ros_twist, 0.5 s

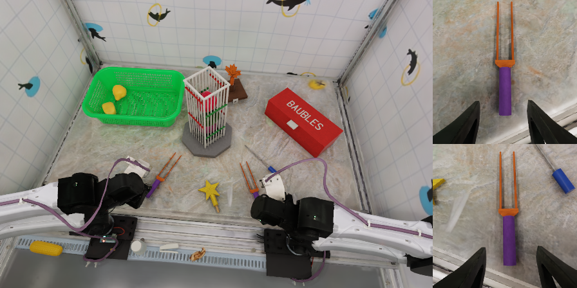R 107 -196 85, 56 21 -80, 34 -94 0, 44. L 122 190 86, 55 -24 -80, -40 -92 0, 41. Camera -156 -47 829, 52 2 -85, 8 -100 2

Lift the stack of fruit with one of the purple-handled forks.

right_twist: {linear: {x: 0.000, y: -0.002, z: 0.001}, angular: {x: -0.01, y: 0.00, z: 0.00}}
right_gripper: {position: 0.044}
left_twist: {linear: {x: 0.035, y: -0.042, z: -0.072}, angular: {x: -0.10, y: -0.04, z: -0.04}}
left_gripper: {position: 0.040}
